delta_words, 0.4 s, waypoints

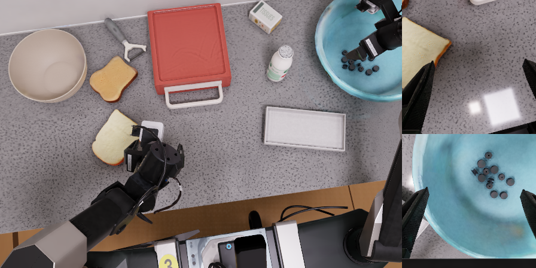R 388 827 402, -16 96 24, 83 0 56, 94. L -96 843 159, 7 76 64, 99 0 -11, 94. Camera 987, 0 98 22, 100 0 0

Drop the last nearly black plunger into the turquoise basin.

done
